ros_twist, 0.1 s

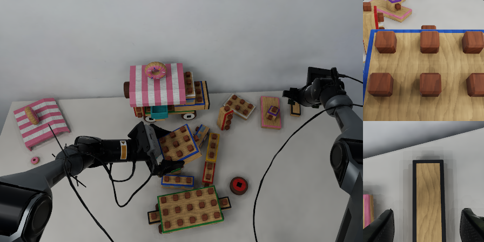R 556 -413 53, 48 -12 -87, -25 -97 0, 52. L 351 19 134, 18 -90 -39, -96 -25 13, 95. Camera 14 15 800, 54 -3 -84, -5 -100 0

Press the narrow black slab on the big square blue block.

right_twist: {linear: {x: -0.005, y: 0.000, z: -0.001}, angular: {x: 0.00, y: 0.00, z: 0.00}}
right_gripper: {position: 0.051}
left_twist: {linear: {x: 0.007, y: 0.001, z: -0.001}, angular: {x: 0.00, y: 0.00, z: 0.00}}
left_gripper: {position: 0.054}
